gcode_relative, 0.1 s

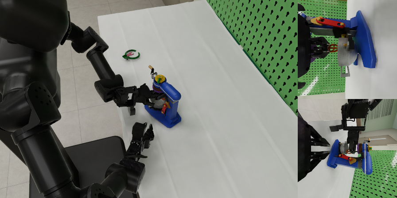R 377 -85 75, 51 80 -32, 84 -54 0, 15. L 488 59 125, 98 8 -20, -8 100 -1, 17. Camera 242 -662 1050, 14 60 -79, 97 -23 0

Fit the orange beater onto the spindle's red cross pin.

T1 G91 G1 X0.0 Y0.0 Z0.0 A0.0 B0.0 C0.0 S15.8
T2 G91 G1 X0.0 Y0.2 Z-1.0 A0.3 B0.0 C-0.4 S31.9
